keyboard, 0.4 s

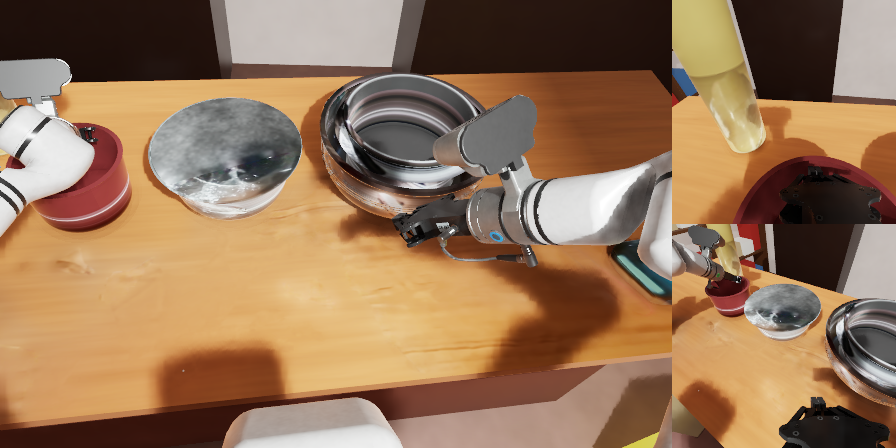R 113 461 366, -44 74 50, 75 1 66, 3. L -428 577 618, -38 62 69, 91 13 38, 3. Camera 686, 5 79 61, 100 -6 0

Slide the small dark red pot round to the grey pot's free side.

L> a4 w6 i1 z15
